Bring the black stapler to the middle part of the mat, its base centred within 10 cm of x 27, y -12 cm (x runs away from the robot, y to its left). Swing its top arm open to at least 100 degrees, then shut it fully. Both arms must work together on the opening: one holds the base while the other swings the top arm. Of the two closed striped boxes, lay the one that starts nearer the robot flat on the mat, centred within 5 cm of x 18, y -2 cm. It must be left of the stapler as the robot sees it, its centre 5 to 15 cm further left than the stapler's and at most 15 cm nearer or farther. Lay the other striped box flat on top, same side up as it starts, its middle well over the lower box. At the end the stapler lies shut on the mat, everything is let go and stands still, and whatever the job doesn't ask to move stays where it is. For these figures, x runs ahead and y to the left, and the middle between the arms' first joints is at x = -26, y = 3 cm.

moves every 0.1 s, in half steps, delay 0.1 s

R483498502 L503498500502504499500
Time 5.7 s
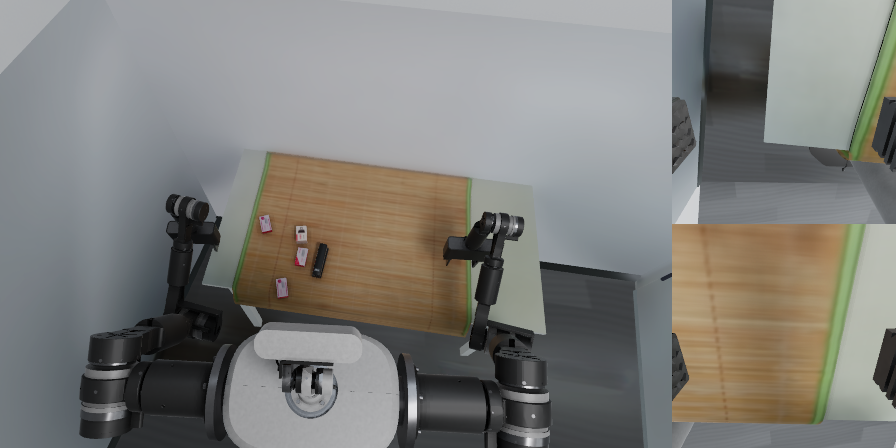C562 R604819384502600501600498491080e607800316 L388817398500600501600500496080e385800332

R467498502 L507494499505510496500
R427494508503504500500 L513488499509520492500
R396490512506506500500 L518484500511530488500
R373488516 L523480501515538484500
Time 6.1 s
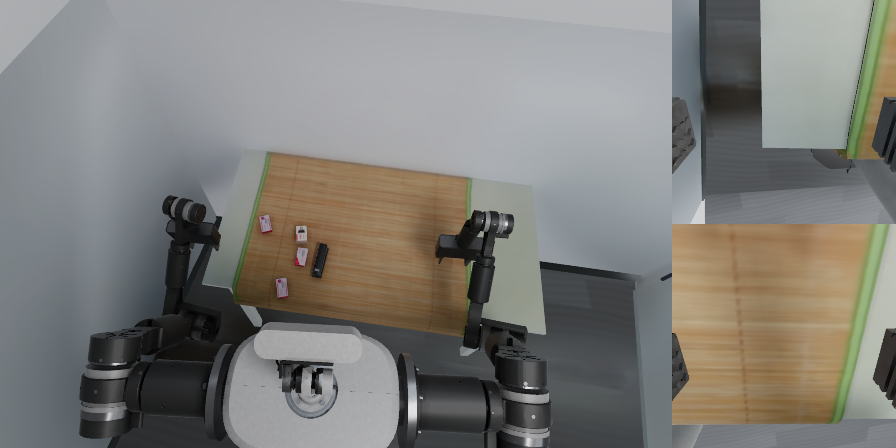C562 R595818385503600502599497489080e602800318 L390815399505600505599495485080e385800331

R367488516504502502500e426490519 L524476503518542481500e542506490
R363484517504504502495e425488518 L524474500518544481500e630494500
R367486516504502502495 L540472500518544478500
R364484515504502502495 L548470500519542476500
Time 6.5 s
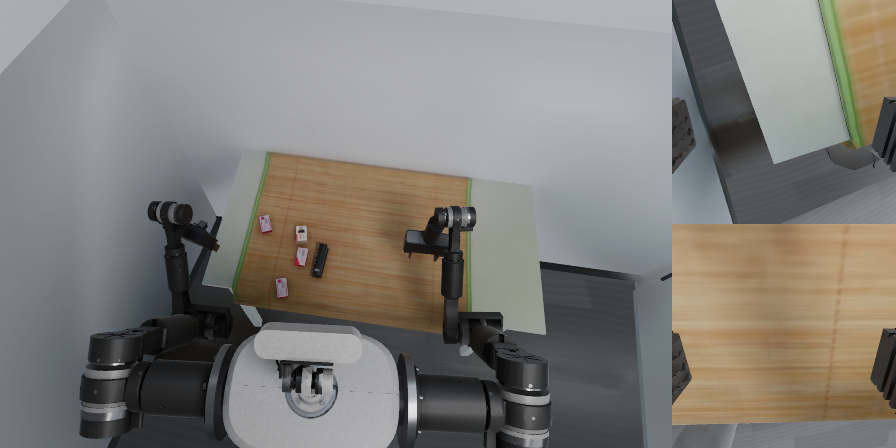C562 R569815389503600505599498486077e586798322 L393811399520597514588489453080e395800331

R366484514504504502500 L542470503519542476500
R364484515504504502500 L540468503519544476500e527478519
R363484514504502502500 L530470503520544480500
R363482514504502502500e432464517 L527472503518542481500
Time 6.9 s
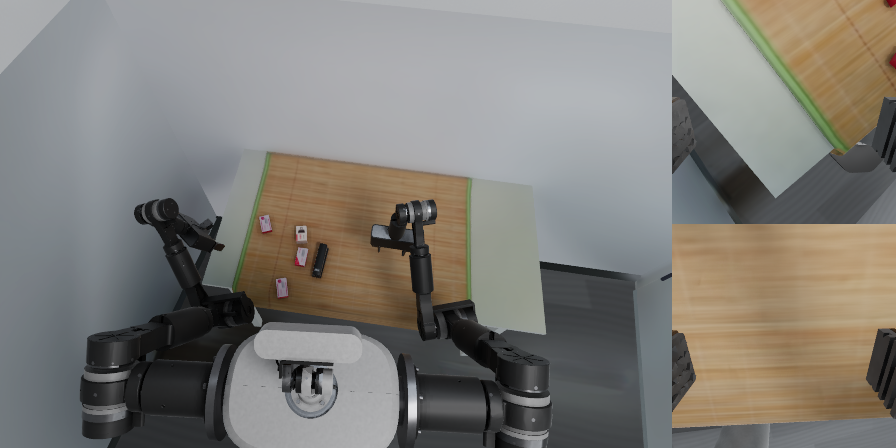C562 R543813393503600509598498482074e569793325 L401805400541590517565485425080e410795334

R365484513504504502500e441460520 L524472500518544481500
R370482516506502500494 L524472500518544481500e465498512
R366482514506502500494 L524472503518544481500e461498513
R366492511503504500500 L518476500518542484500
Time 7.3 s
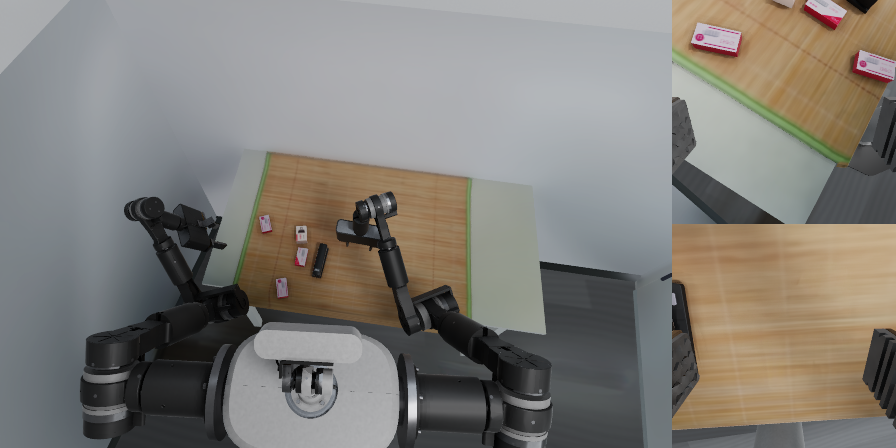C562 R516810397504599513598499478070e555785328 L407799400559580512535489407080e406793337

R368502510503502500500e448444522 L518478500517536485500
R402528507e482464522 L517482501514530488500
R443548508503500497500 L514486501511524491500
R473546500 L508490501506516495500
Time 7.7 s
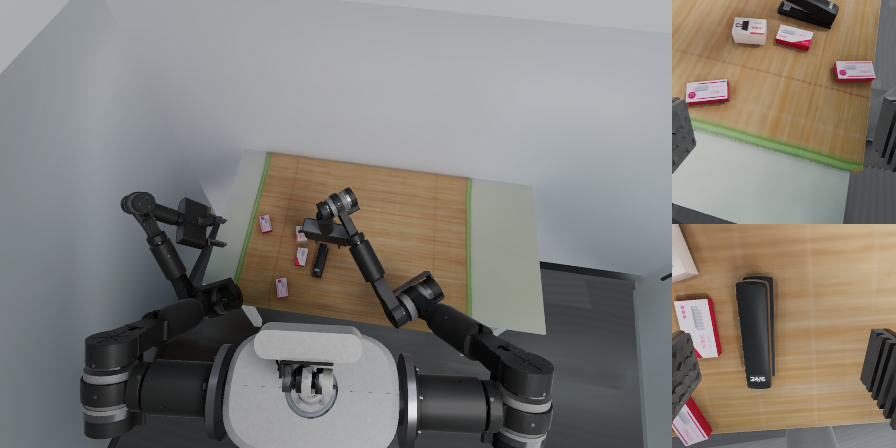C562 R494813400504599516597500477069e545776331 L411794400569572505510498400080e401792340

R489534494e521504508 L504494499503510497500e482502500
R496518495e525502513 L504498499e483506496
R507506502
hold
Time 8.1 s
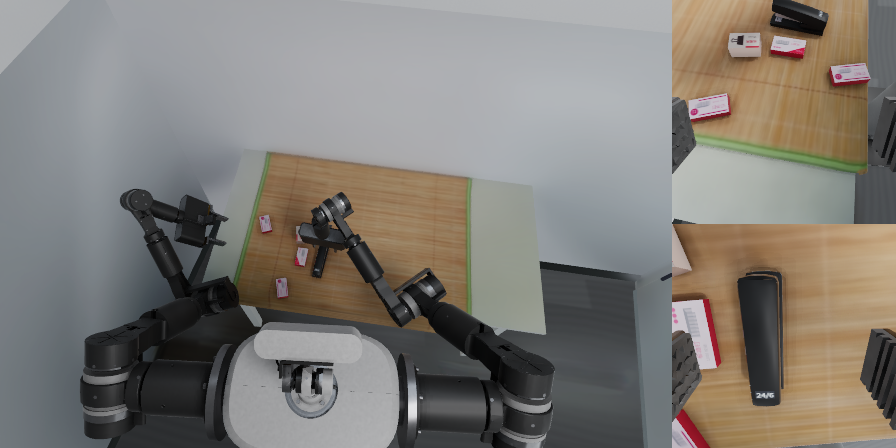C562 R492819399504599516597499476069e547776332 L412793400571571503503500400080e399791341

hold
hold
R491514492497500503493
R484526488493500504493
R473552476486500502487e500492506
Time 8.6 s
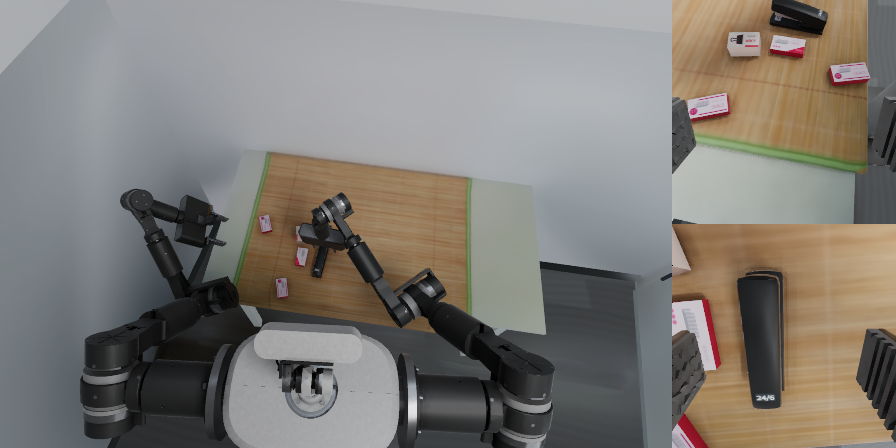C562 R491821399504599515597500476065e547776332 L412793400571571502503500400080e398792341

R464572468481498503488e497488508
R481578482489498502495
R494580490
R499566493
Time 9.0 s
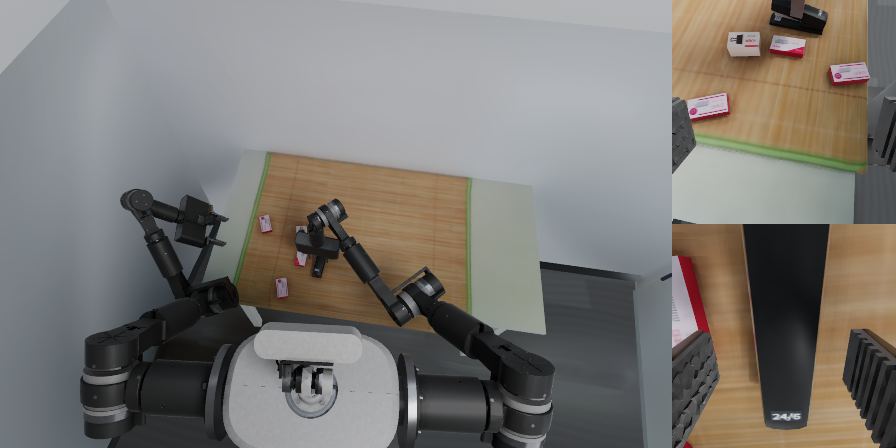C562 R485835395501600506597501477054e547775332 L412793400571571502503500400080e398792341

R500550494e512502505
R500532497e516496512
R506524500
R503512500502500499460
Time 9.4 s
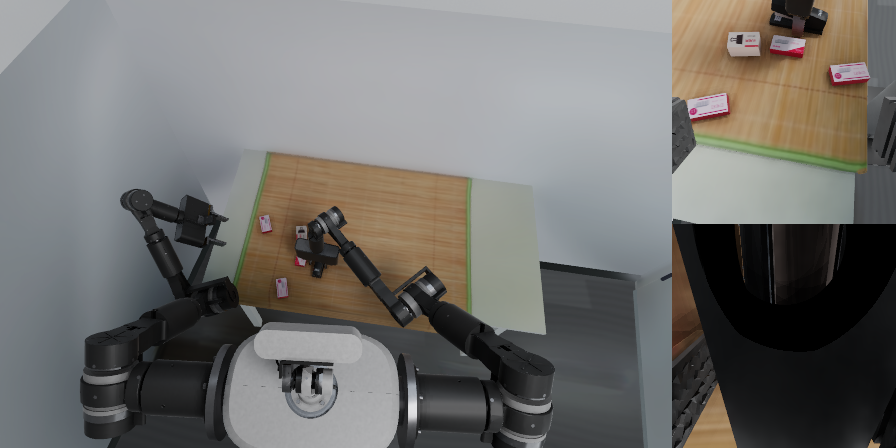C562 R485844394500600505597501477054e548776332 L412793400571571502503500400080e398792341

R499502498500500500460
R497500500500500500462e506492510
R499500498500500500468e506494510
R503500500502500499468
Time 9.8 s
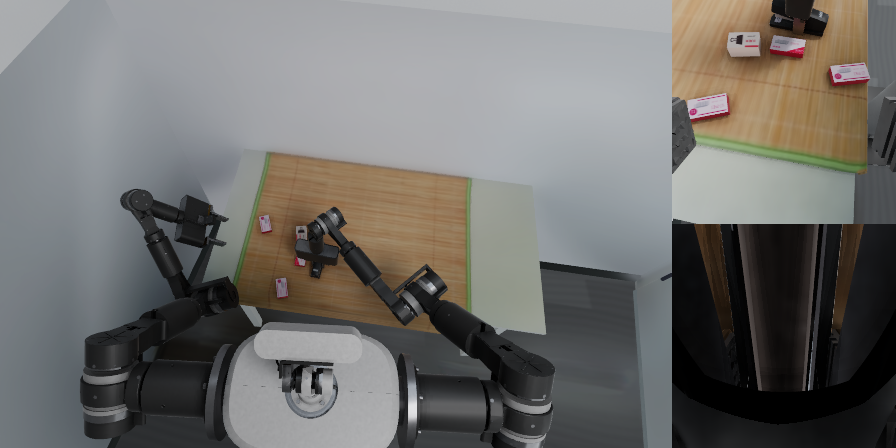C562 R485845394500600505597501477033e549776333 L412793400571571502503500400080e398792341

R500500500500500500468
hold
hold
R503484500 L516504500500500497500
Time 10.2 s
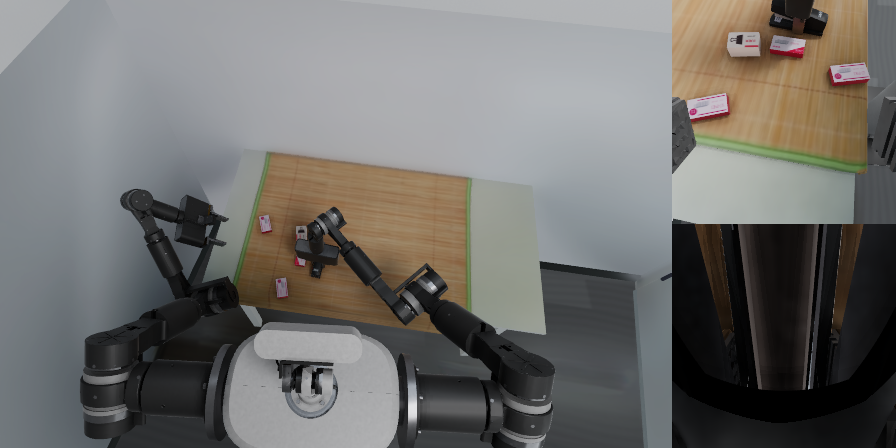C562 R485845394501600506597501477033e549776334 L412793400571571502503500400080e399792340

R506468500 L534510499
R528468505500470500490 L572524498499500493500
R548472509500442500490 L605534495499500490500
R573488513502428499490e590510530 L625542494499502490492e539534442
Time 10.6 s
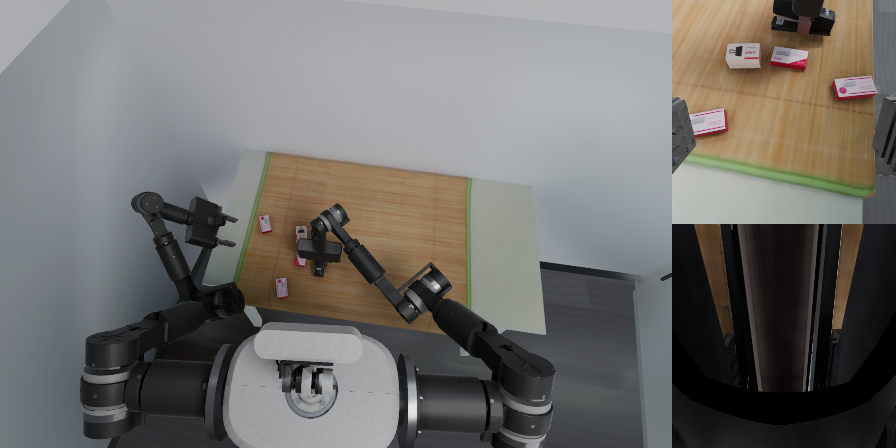C562 R488840394499600505600501493033e554776335 L422796401573568503504501400080e404794337

R584498517502422499490e604508531 L631544494499502487492e525538441
R595502520503420497490 L628550488498502489493
R592500517502420499490 L628548488498502489500
R591502516502420499490 L632542490498502489495e521524452
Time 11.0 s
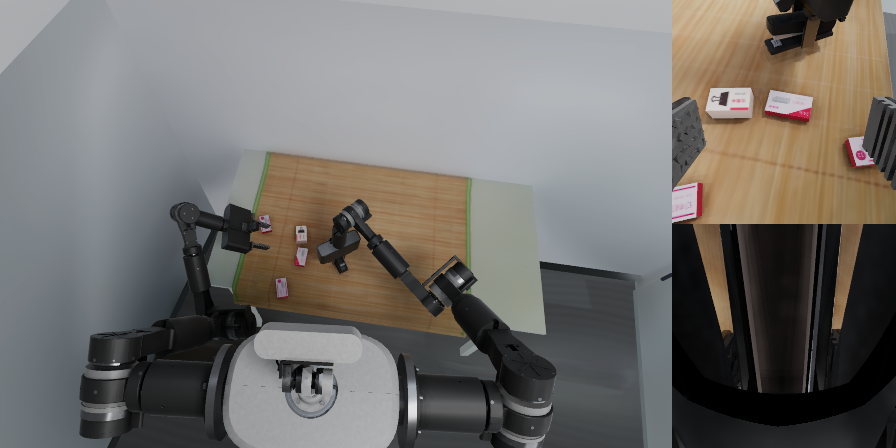C562 R503839396496600504586501551033e573777340 L448805401578562504504501400070e412800326

R590502517502422499490 L631542491499502490500e503524458
R591500516502422499490 L624550489501502492494
R591500516502420499490 L627548490499502490495
R585504515502426499490 L630544490498502489494e510508478
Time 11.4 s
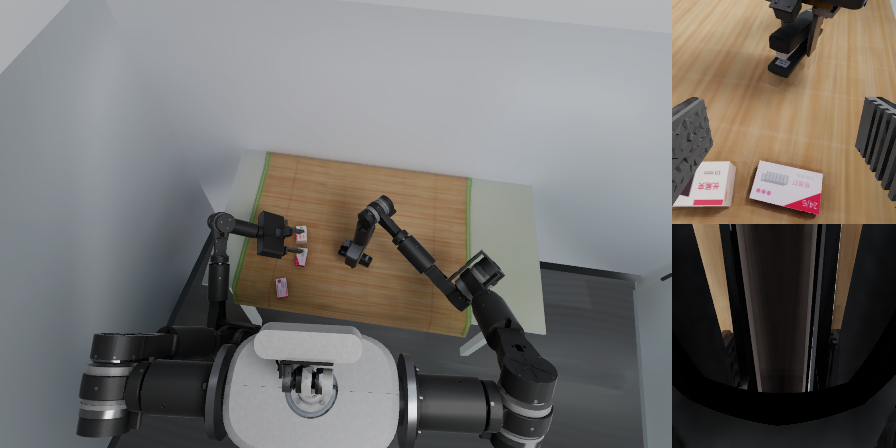C562 R521839398495600501539501592034e591776343 L475814401583556504504501400064e417803318

R580508515502430499490e561490500 L628544491498502489500e495510488
R553520509502458499490e534502494 L601558491
R527534503499486498490 L588554494497502497500
R507530499499494498490 L578552498e489500509
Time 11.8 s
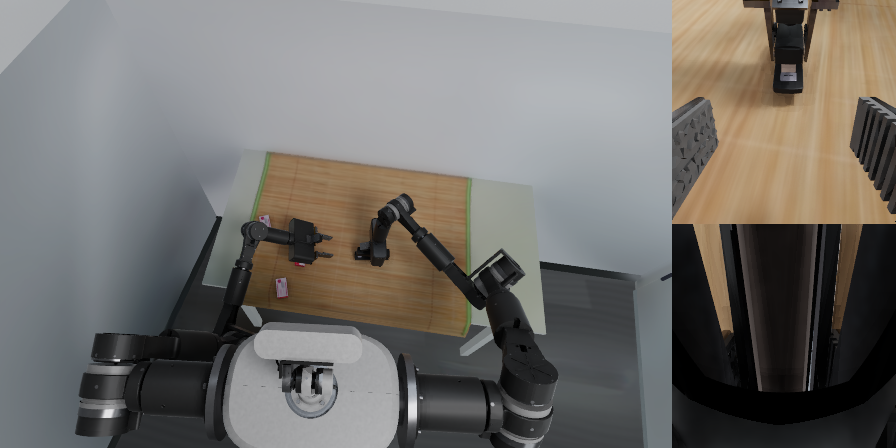C562 R534842400495600500500500600034e602774343 L499824400586551503504500400060e420804315

R500522500 L570556497e475504517
R499510498498500501514 L540550497
R499502498498500501512 L526528499
R501502502500500500509 L513510499e480502510
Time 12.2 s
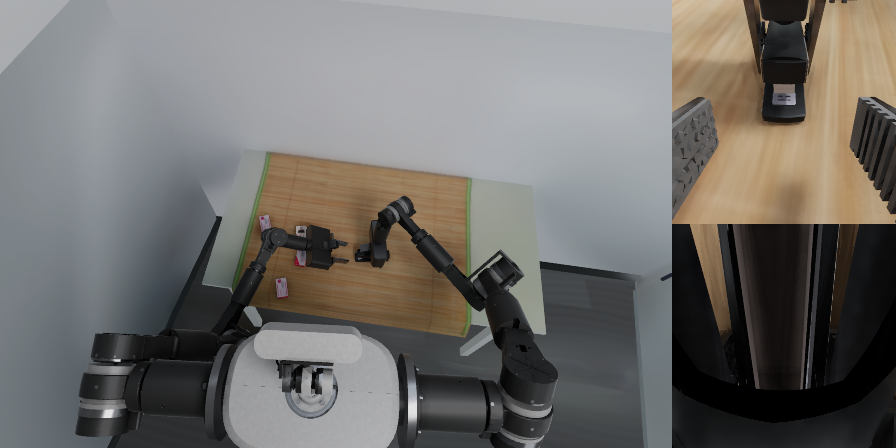C562 R534845401495600500498500600041e602775343 L511834400586550502503499400059e419803317

L504502499e477504507
L494506500
hold
hold
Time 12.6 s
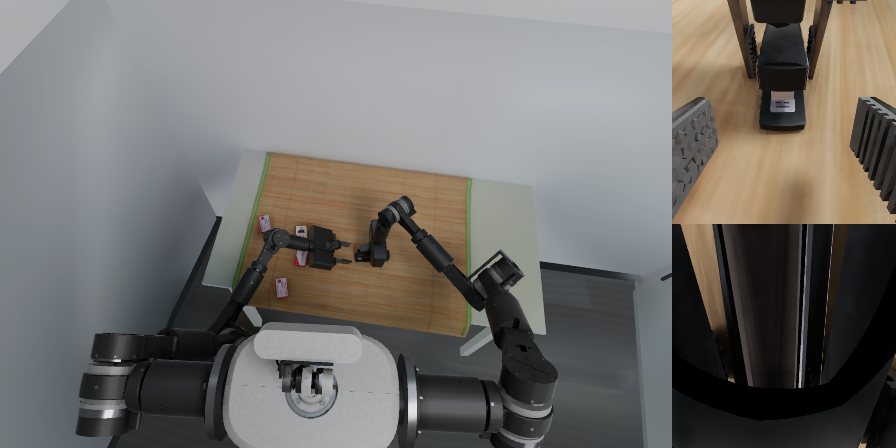C562 R534845401495600500497499600046e602775343 L513834399587550502503499400059e417803318

hold
R496494498 L511508501500500500495
R493488498500500503500 L523514501500500500495
R483478499500500506500 L534524502500500500492e481496524
R476468500500500506500 L542528503500500500493e478492533
R476470500500500506500 L525532502
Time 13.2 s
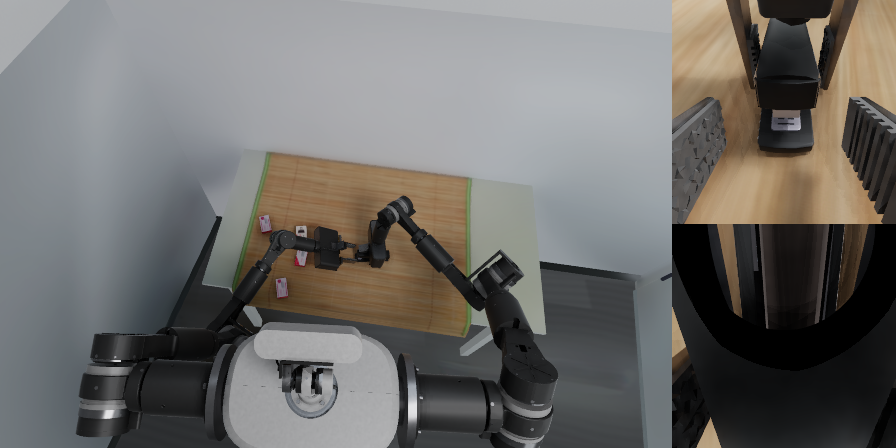C562 R532843400493600499497500600046e601774343 L518837400587549503503499400051e416802321

R480476502500500506500 L520520501
R489494502 L516512500e477496523
R496506501 L513510499e466496528
R500506500500500500460 L498512501501502502460
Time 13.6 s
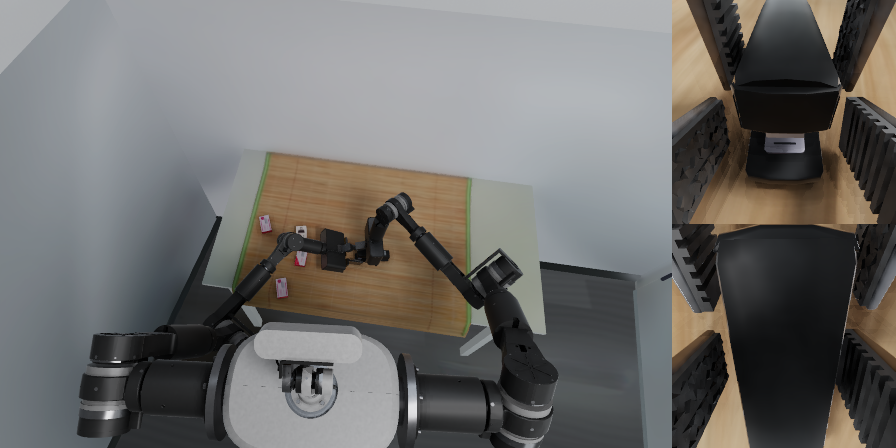C562 R529839400490600499497500600046e600774344 L523841400587549502503499400050e414801325

R500502500500500500460 L497506500501500502460
R500500500500500500470 L500500500500500500466e479498513
R500500500500500500473 L500500500500500500468e481498514
R500500500500500500473 L496504501501502502468
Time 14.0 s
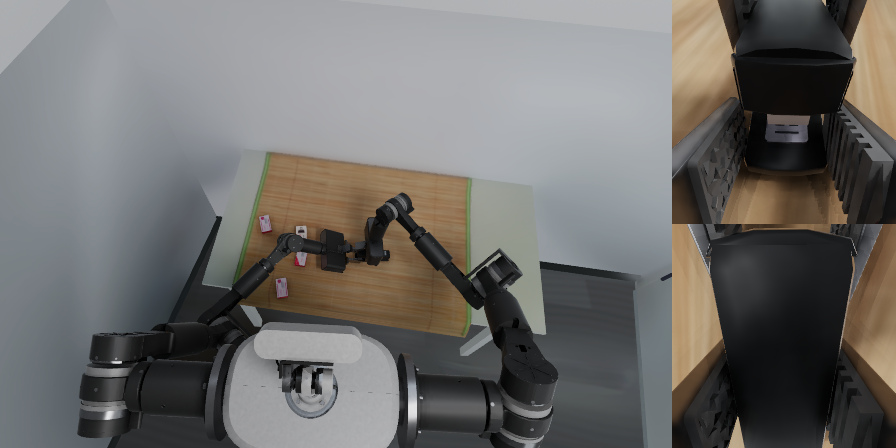C562 R529840400490600500497500600028e600774344 L523842400587549503503499400033e410801327

R500500500500500500473 L500500500500500500468
L500500500
hold
hold
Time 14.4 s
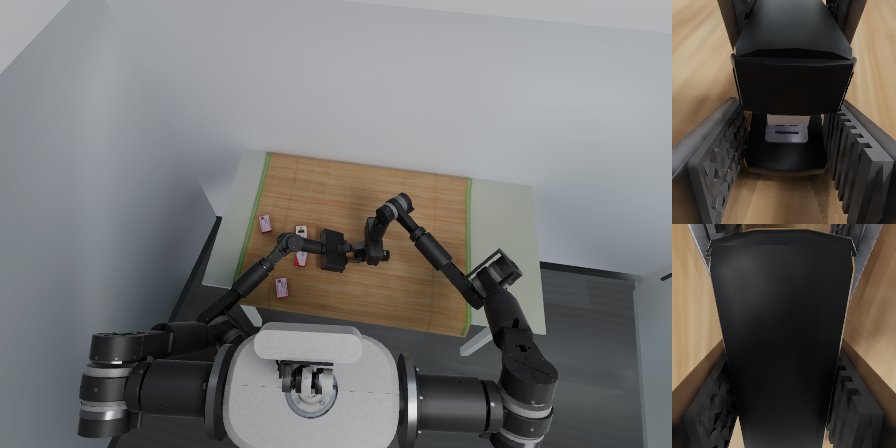C562 R529840400490600500497500600028e600774344 L523842400587550502503499400033e410801328

hold
R502494499500500506507
R503488500499500511500
R510476499500500521500
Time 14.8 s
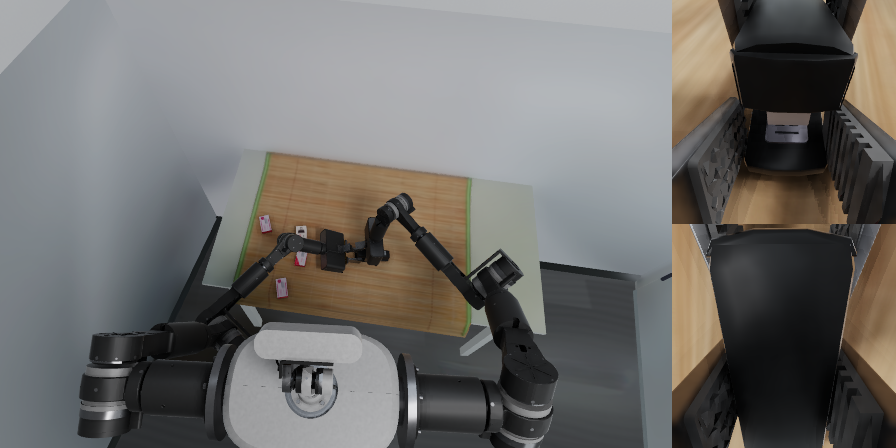C562 R529839400488599499497500600029e602774343 L523842400587550502503499400033e409801328

R516466500500500530500
R533460501499502541500
R542458503498502549500
R564466503498502552500
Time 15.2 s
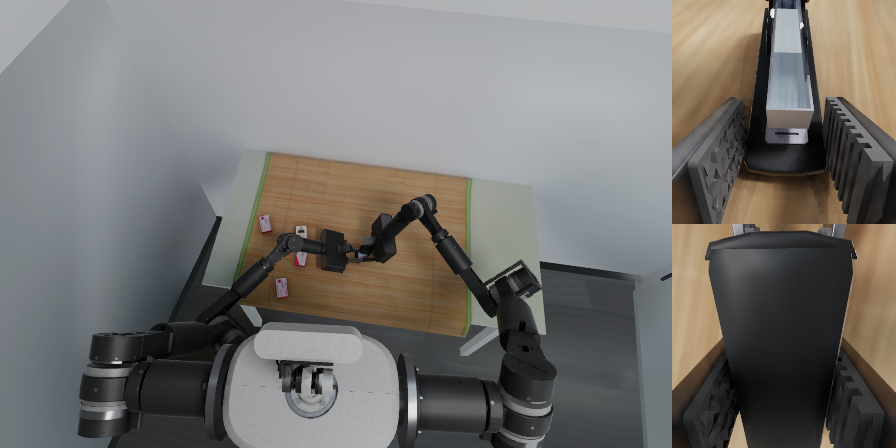C562 R530830400461592498495500600029e614778337 L523842400587549502503500400033e409801328

R572472503496504556500
R581488501495504558500
R582502502495504558500
R576518502497504554500e506544444
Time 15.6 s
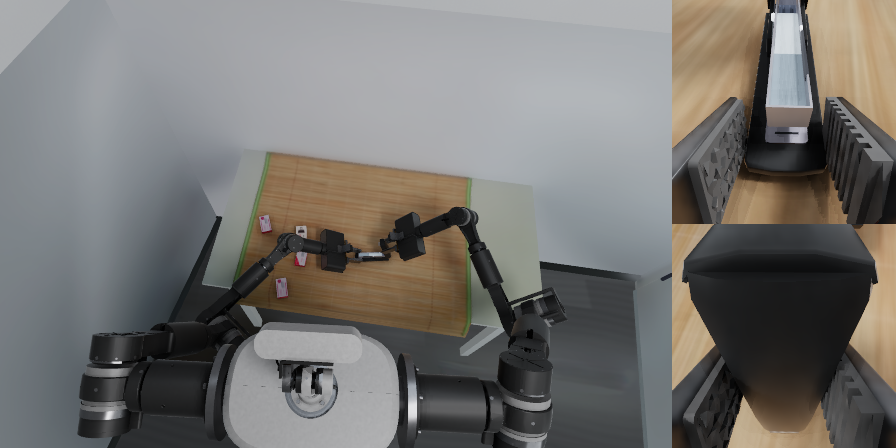C562 R543823400426567497495499600029e627785324 L523842400587549502503499400033e409801328

R568526501497504551500e484540464
R548530500494504545500
R535530501495504537500
R520522501497502524500
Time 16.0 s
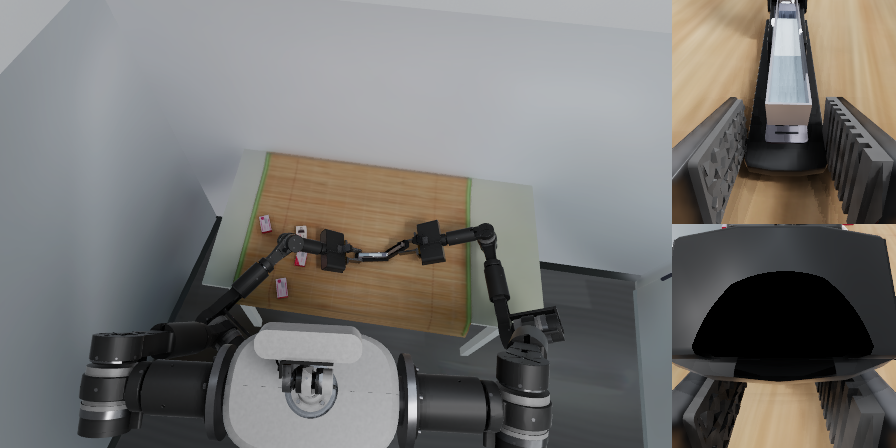C562 R556828401407537497497499600029e626791318 L523842400587550502503499400033e409801328

R511516501498502515500
R504506502498500507500
hold
hold
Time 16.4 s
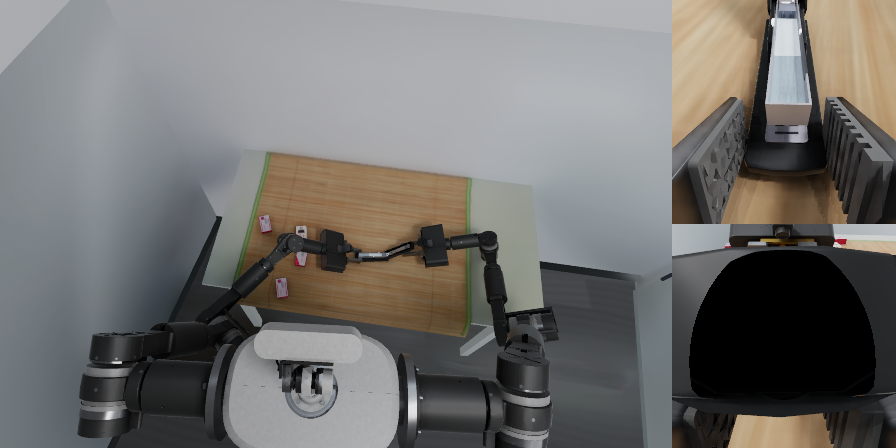C562 R558830401404528498498499600029e624791319 L523842400587550503503499400033e409801328

hold
hold
R497496500500500494500
R492492499501500489500
R480484499501500477500
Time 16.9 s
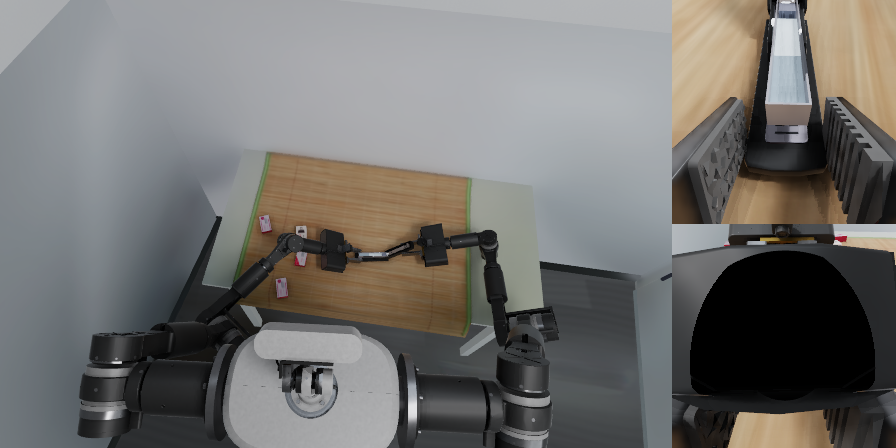C562 R558830401405530498498500600029e624791319 L523842400587550503504499400033e409801328

R472478498502500469500
R458476494503498458500
R448478495503498449500
R438486496505496445500
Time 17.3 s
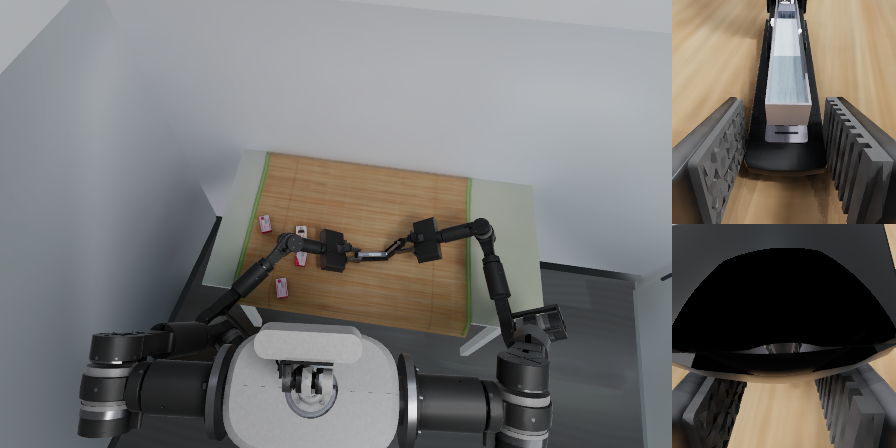C562 R551826402416555499499501600029e628789319 L522842400587550503504499400033e409801328

R429498496504496441500
R426512498505496439500e440470568
R426520501505496439500e416470571
R435530499502496445500
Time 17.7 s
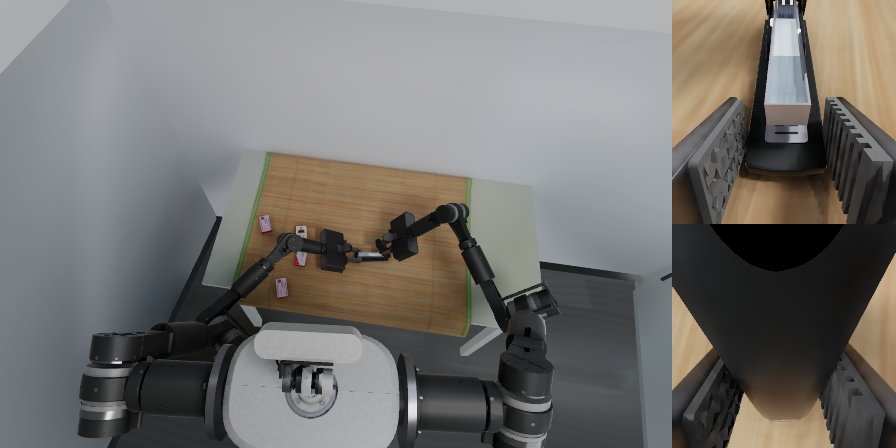C562 R538828401449586500499500600029e621783330 L522842400587550503503499400033e409801328

R445538498503496449500
R459536499503498458500
R469534498501498465500
R480524499500498476500
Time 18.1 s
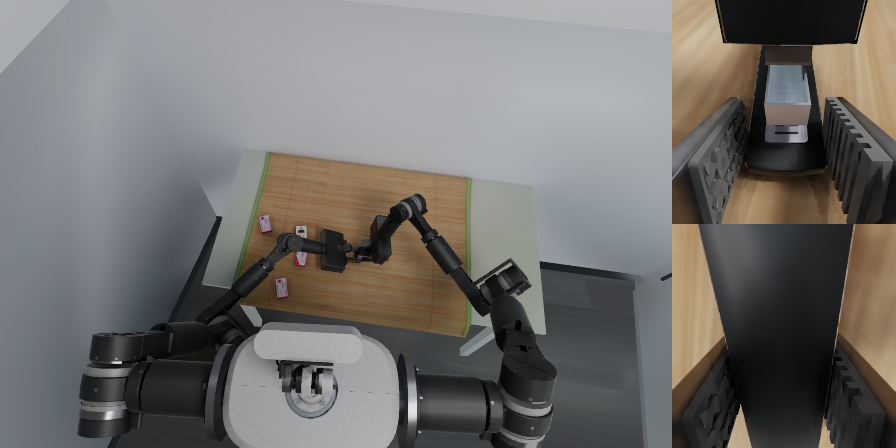C562 R531838401483598500498499600029e605777340 L522842400587550503503499400033e409801328

R485516498500498484500
R494508500501500492523
R494500500502500499523
R499498498500500500511
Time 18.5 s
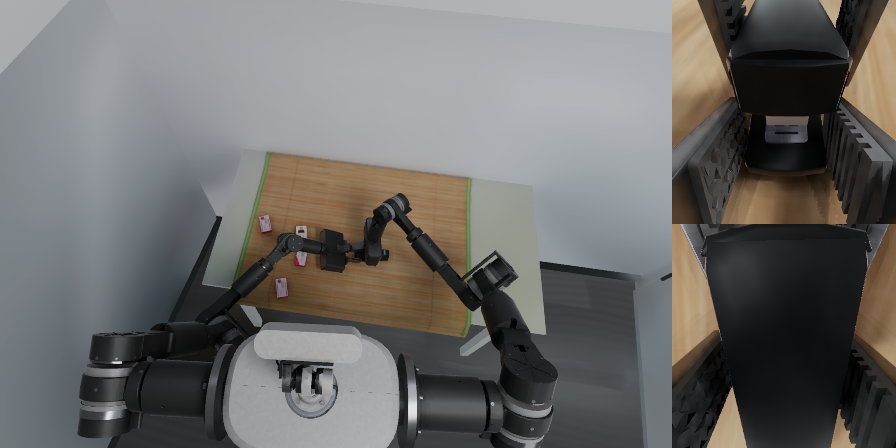C562 R528840400493600500498500600046e598775343 L522842400587550503503499400033e409801328

R500500500
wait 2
R502496499500498503500 L500498500500500500520
R503490500500500506500 L500498500500500500520
R506478500501500513500 L490488501500500500515e468498518
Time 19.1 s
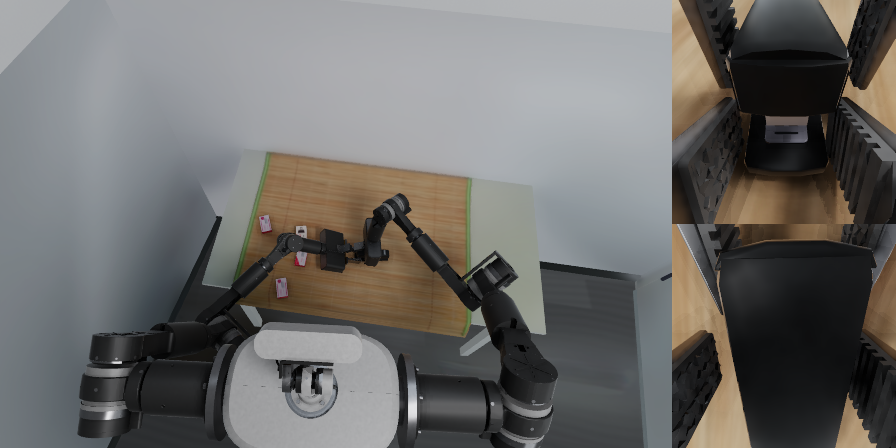C562 R528840400491600500497500600052e599776343 L522842400587550503503499400045e408801328

R510470502500500518500 L479476500e452498521
R523460501498500525505 L445458498
R531452502498500531505 L424438492
R549452505499502535506 L417450485489476512500
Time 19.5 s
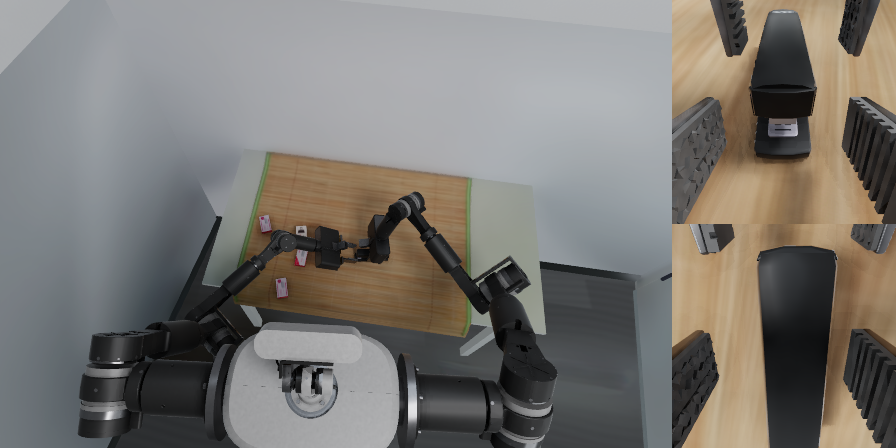C562 R530832399475597498496501600055e607777340 L516834400587549502503499400052e400802329

R559452504499502538500 L416468478474454525500
R568460504499504538505 L419478457466444528500e479536433
R571464504499504538500 L417482454464438529500e501530435
R569470503498502534500 L414486448465438530500
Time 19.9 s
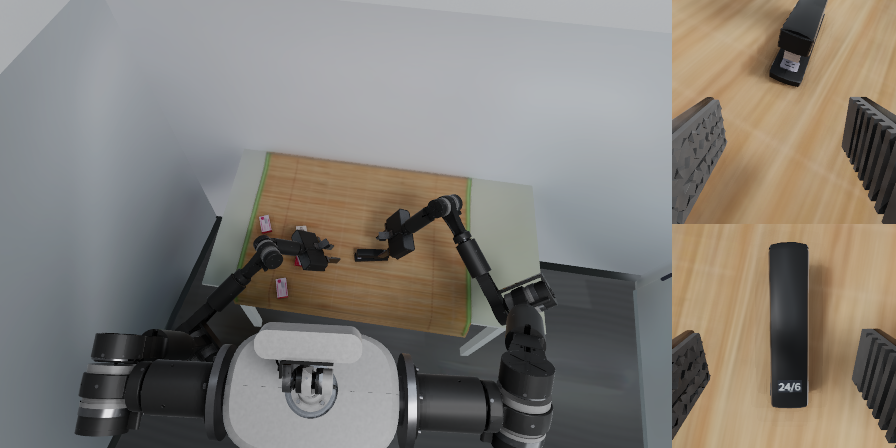C562 R540822400448585498496500600062e622780332 L497828395572567519540483410052e394808320

R564474503498502531500 L417484448464436529500
R551478503498502525505e525518468 L421482450461436529505
R545482503499502523505e514516474 L422480451463438530505e540492510
R534484502499502520500 L422476454464438529500e532486528
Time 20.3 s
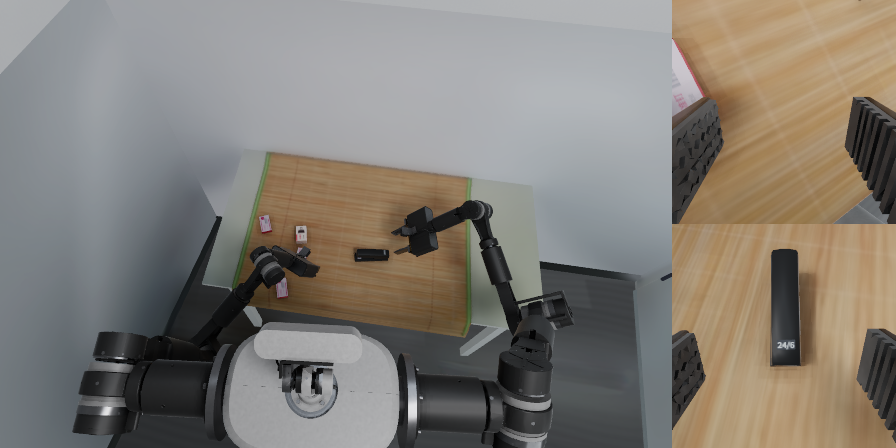C562 R551815401430572498496499600067e631783324 L478827384541588524581476447056e402810311

R525490502499502514500 L413478459465438530500
R517494501499500508500 L419488459465436530500
R511496501498500504500 L426496458463436530500e541482520
R506498500 L448516468473456521500e505492517
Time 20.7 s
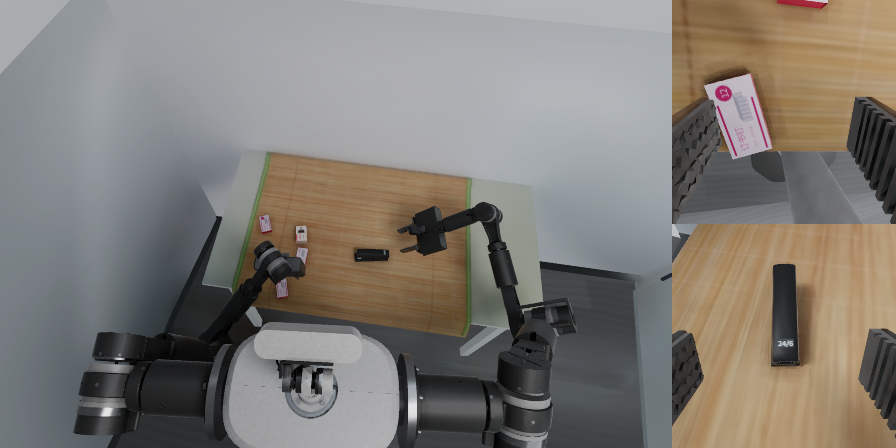C562 R555812401424565498497499600068e633784322 L459824374509599509600491497057e410808315

L463532485485474513500
L479536492492488507500
L495530497
L497516497e471504507
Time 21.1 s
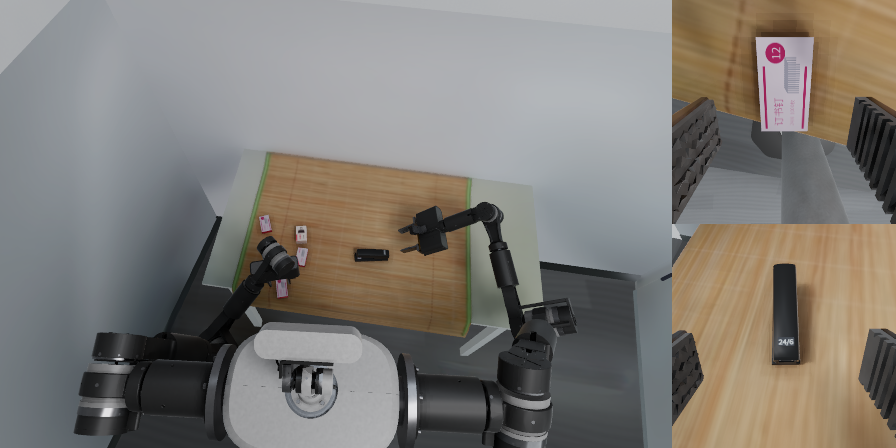C562 R555812401424565498497500600068e633784322 L453830371500600500599500515057e411807316

L497506497e475500511
L494502502
hold
hold
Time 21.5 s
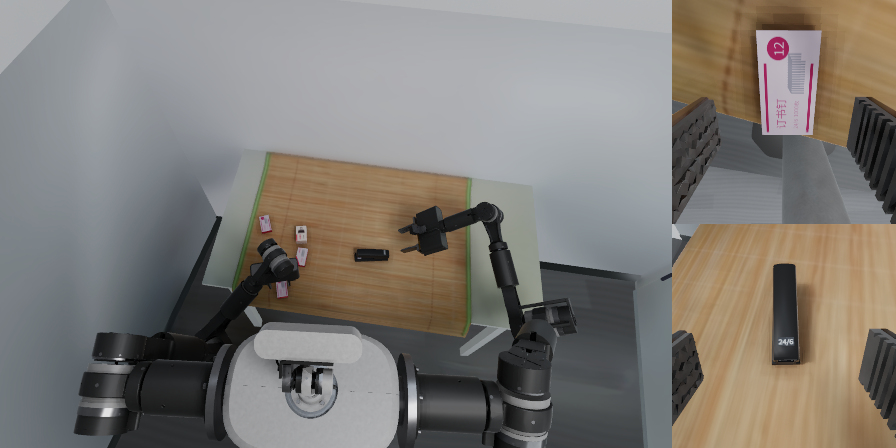C562 R555812401424565498497500600068e633784322 L453832370500600499599500515057e407808316

hold
L501514504
L502530506
L500548503
L498558501e457508500
L496546498e457504506
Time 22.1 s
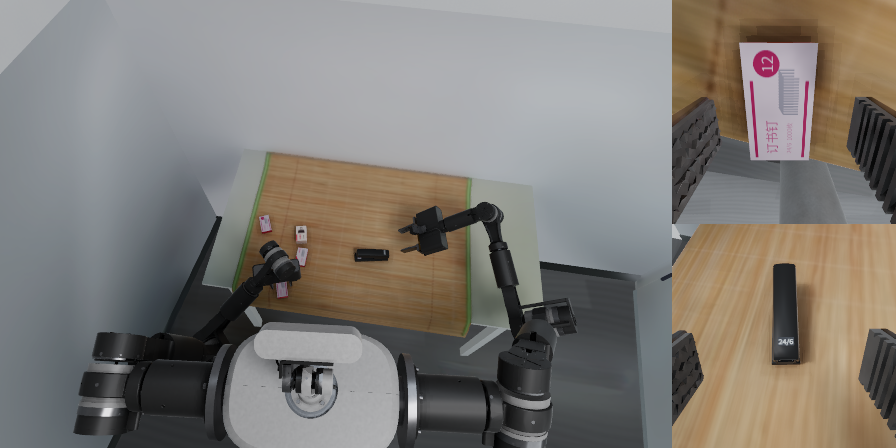C562 R555812401424565498497500600068e633784322 L454838371501600500599499515057e405808315

L490530501
L497514500500500500460
L500504500500500500460
L500500500500500500460e488498511
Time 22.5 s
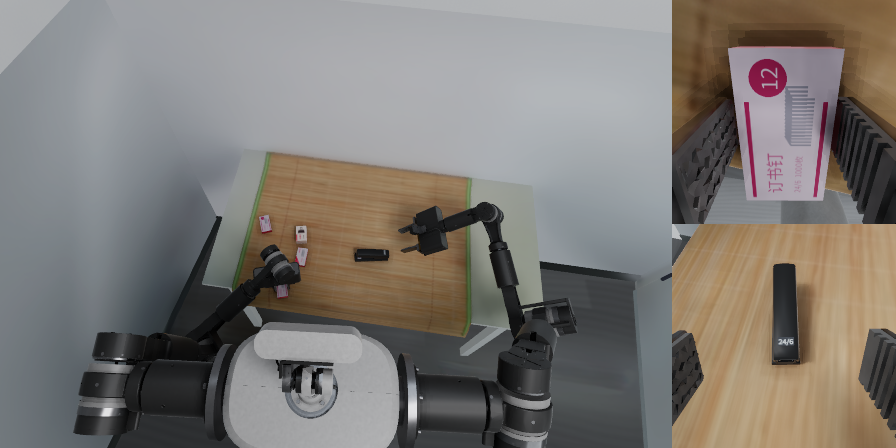C562 R555812401424565498497500600068e633784322 L453843372500600500599500515039e400809316

L500500500500500500465e488498511
L496500501501502502465
L500500500500500500465
hold
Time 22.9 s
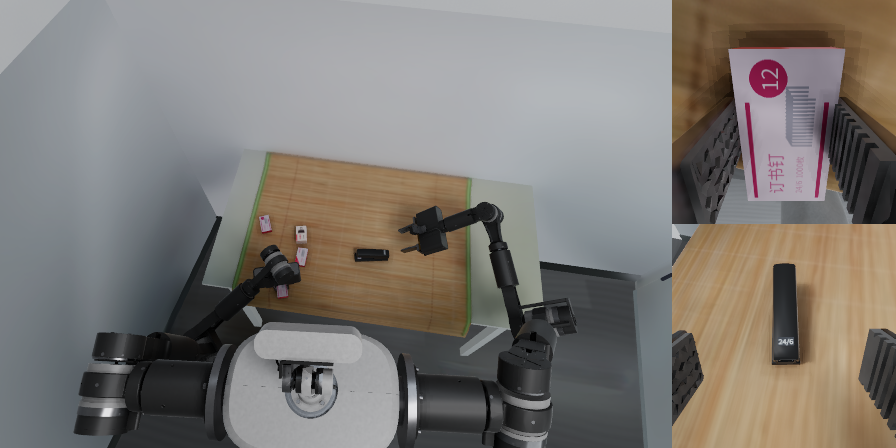C562 R555812401424565498497500600068e633784322 L453843372500600500599500515036e399809317

hold
L501484502
L506468500
L549466510500496500490
L592470517500494500490e564468545
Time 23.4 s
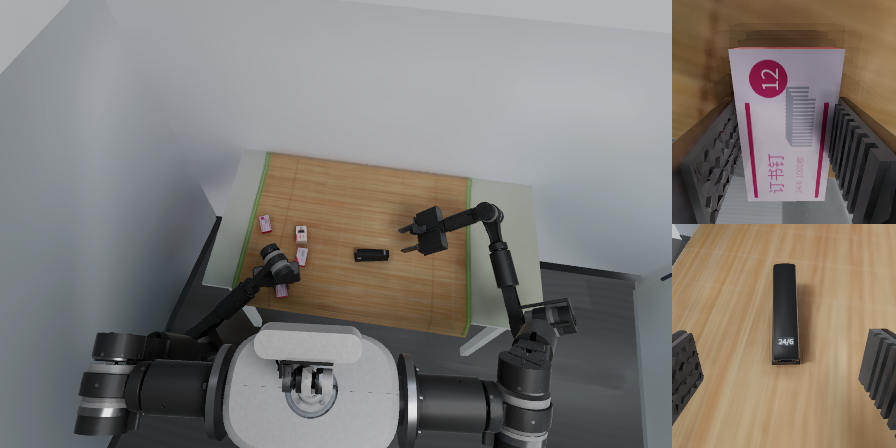C562 R555812401424565498497500600068e633784322 L454841372499600500599501516036e401807319

L622480523502494499490e576458550
L627490527502492499490
L632492525500492500490
L633492524500492500490e583438546
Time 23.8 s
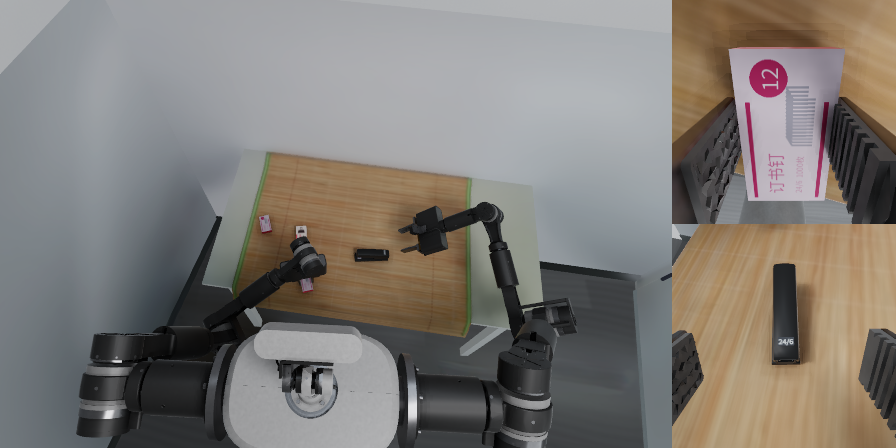C562 R555812401424565498497500600068e633784322 L477838376500600499598501522036e416800327

L625494521500492500490e564430561
L612496524503494500490
L572510519
L533524516503498503490
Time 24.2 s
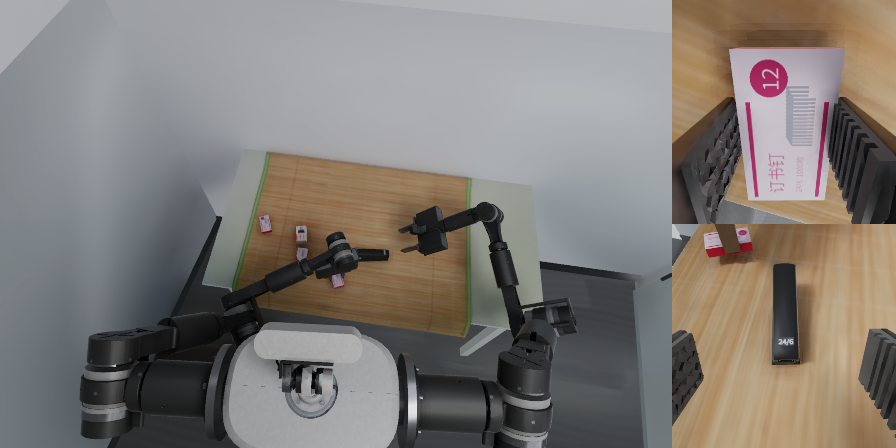C562 R555812401424565498497500600068e633784322 L501839379501600499596500528036e429788337

L514526507
L501522502
L498510501500500500517
L499504498500500500517
